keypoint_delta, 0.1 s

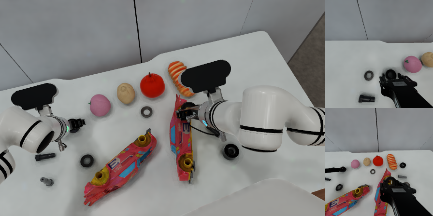R 74 605 299, -21 85 48, 95 6 30, 47. L -281 715 301, -13 90 42, 96 0 29, 57. Camera 748, 0 89 45, 100 0 0

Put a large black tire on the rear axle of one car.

R499501504542504512457498486 L500505502506500503497500500
